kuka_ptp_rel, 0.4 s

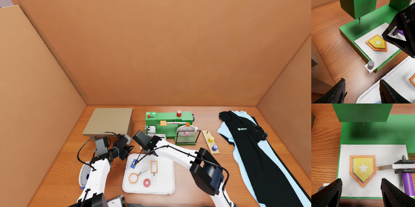R joints 57 122 97 -37 31 46, 356 118 123, 65 3 -76, 5 -100 0, 48. L joints 22 70 35 -20 44 44, 302 245 150, 65 -50 -57, -61 -79 0, 42. Camera -41 52 863, 70 5 -71, 3 -100 -3

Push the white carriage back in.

R: PTP_REL {A1 -2.90, A2 -11.57, A3 -8.63, A4 0.55, A5 -1.80, A6 -5.95}
R: GRIP(56.0)
L: PTP_REL {A1 -8.85, A2 -4.71, A3 -4.83, A4 6.57, A5 -13.01, A6 -16.87}
L: GRIP(42.0)
